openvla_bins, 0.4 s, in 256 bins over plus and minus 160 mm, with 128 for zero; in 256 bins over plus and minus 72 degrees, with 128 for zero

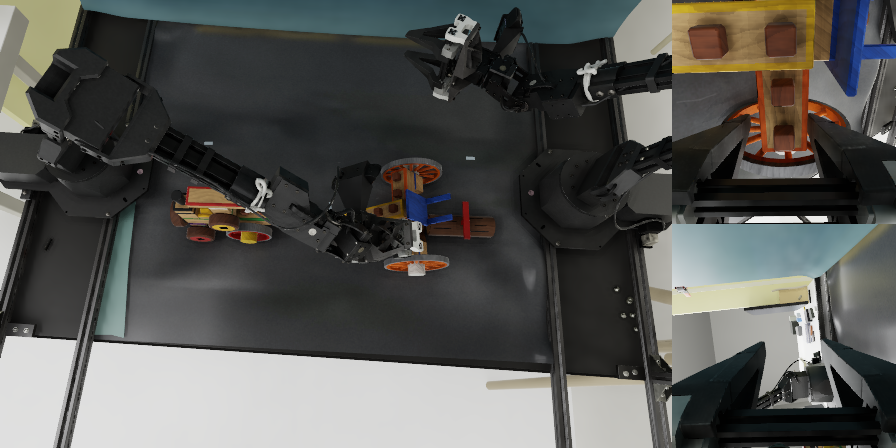R 132 -308 727, -83 -49 25, 8 34 94, 40. L 115 41 744, 64 14 76, 77 -15 -62, 40. Camera 811, 1 -27 -96

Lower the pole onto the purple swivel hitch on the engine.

128 128 128 128 128 128 158 101 122 98 128 128 128 151
